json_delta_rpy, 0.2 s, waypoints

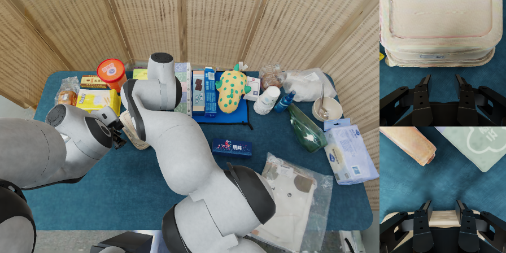R 580 205 21, -22 14 -96, -67 -74 4, 38. L 462 333 42, 16 -17 -97, -68 -73 1, 37. Camera 242 10 845, 36 5 -93, 15 -99 0

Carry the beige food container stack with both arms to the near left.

{"right": {"position": {"x": 10.2, "y": 9.3, "z": 6.7}, "rotation": {"roll": 1.3, "pitch": -2.4, "yaw": -0.6}}, "left": {"position": {"x": 7.8, "y": 1.9, "z": -14.4}, "rotation": {"roll": 0.4, "pitch": -0.8, "yaw": 0.4}}}
